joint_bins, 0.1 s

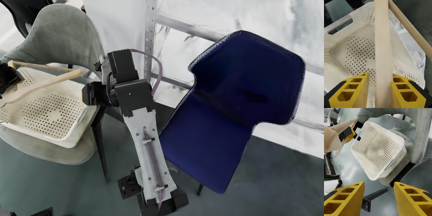R joints -4 66 85 -72 -32 14, 259 -160 331, 53 50 -68, 6 -83 -56, 43. L joints -16 121 131 -77 3 -34, 461 96 233, 36 -14 -92, 26 -93 25, 24. Camera -67 -186 851, 37 -26 -89, -38 -92 11

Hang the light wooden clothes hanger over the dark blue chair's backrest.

128 128 128 128 128 128 113 122 120 114 142 127 147 0
